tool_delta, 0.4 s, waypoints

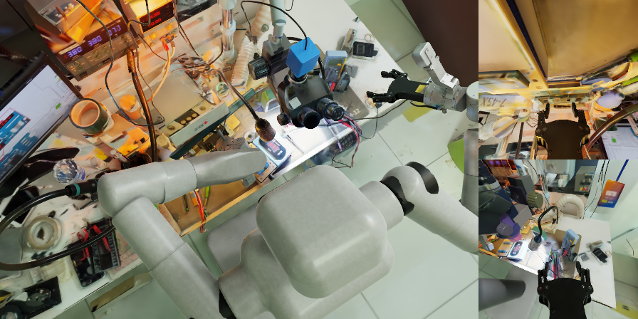R 389 899 447, -65 60 47, 61 3 79, 70. L -93 1072 355, -40 79 47, -76 0 -65, 59. Camera 1131, 0 97 25, 100 0 0

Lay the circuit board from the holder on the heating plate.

L500502517500500500499
